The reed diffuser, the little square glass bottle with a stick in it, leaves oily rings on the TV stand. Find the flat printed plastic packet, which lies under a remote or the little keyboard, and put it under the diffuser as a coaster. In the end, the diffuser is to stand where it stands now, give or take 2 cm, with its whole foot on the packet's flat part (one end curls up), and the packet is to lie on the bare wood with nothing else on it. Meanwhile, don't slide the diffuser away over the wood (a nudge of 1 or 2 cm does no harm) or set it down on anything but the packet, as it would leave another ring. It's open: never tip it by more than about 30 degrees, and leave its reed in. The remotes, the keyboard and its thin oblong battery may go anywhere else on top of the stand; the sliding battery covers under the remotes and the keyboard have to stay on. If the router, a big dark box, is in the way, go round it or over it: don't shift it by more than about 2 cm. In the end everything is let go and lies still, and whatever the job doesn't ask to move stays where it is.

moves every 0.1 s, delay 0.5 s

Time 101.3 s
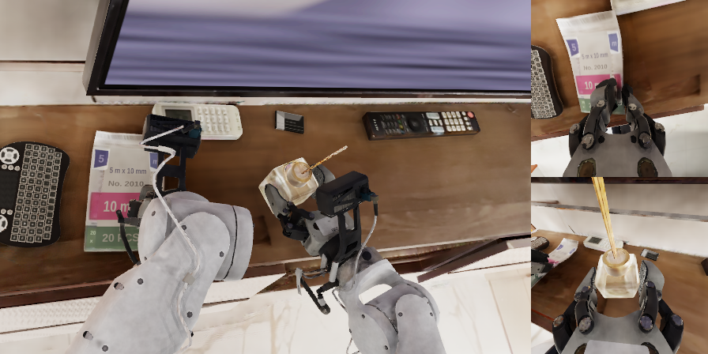C559 R577693345451521584586499550069e612661216 L535704333503588547600498499009e495655235

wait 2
R508496504 L510499495500503500492
R516493507 L520499491500506500492
R530491512 L533499488500510500492
R537490515 L540498488500512500492
R546494519 L542498490500518500492
R549498520 L541498494500522500492
R552501521 L542498499500525500492e499493522
R552501521 L546498501500528500492e500490528
R548500520 L543499509501529501492
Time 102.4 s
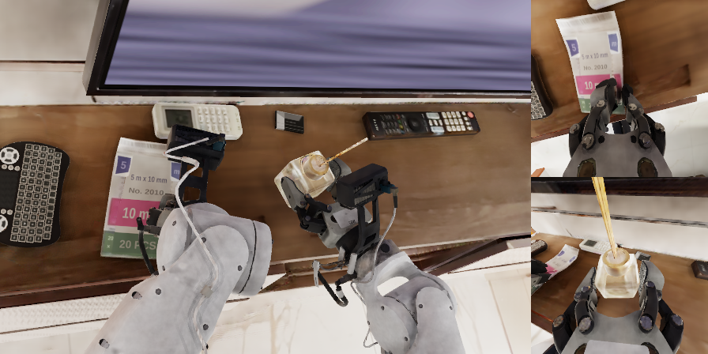C559 R584689349450521584586500551069e615661219 L544704329507588546599498489009e497655235

R543500518e531492521 L543500512501529501492
R531501513e528492515 L538500515501526500492
R522503509 L533501516501522500492
R510503504 L525504514500514501492
R504501501 L521506509500508501492e514479522
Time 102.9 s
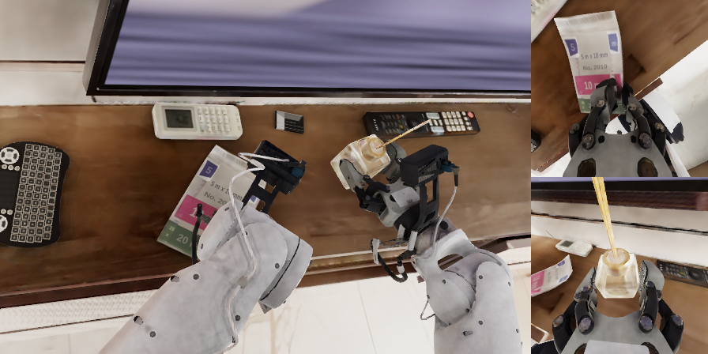C559 R607688358450521584586500551069e625661229 L566705327526589538585497448009e499651243

L517509504500504501492e510484516
Re512496499 L512511504
Re512496499 L508506501500500500524
R501503499 L503501500500500500524
L501499501500500500519
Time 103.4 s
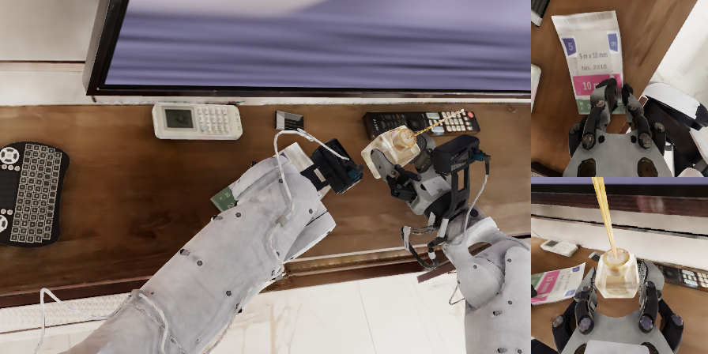C559 R619688363451521585586500550069e634658235 L583707332539588526560497420009e506642256

hold
L501498501
L501498500
L501498500
hold
